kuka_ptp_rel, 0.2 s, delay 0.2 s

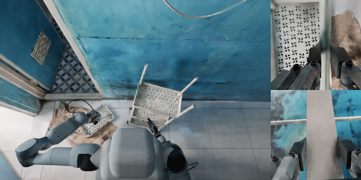R joints -116 67 25 109 -84 16 36, 267 -126 319, 87 50 -1, 6 -9 99, 44. L joints 57 -8 18 -114 -42 37 18, 286 303 196, 14 -24 -96, -80 -60 3, 15. Camera 34 -2 1574, 37 -1 -93, 0 -100 1

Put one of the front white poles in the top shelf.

R: GRIP(0.0)
L: PTP_REL {A1 -1.51, A2 -3.31, A3 2.92, A4 3.76, A5 2.29, A6 0.99, A7 -0.88}
L: GRIP(0.0)
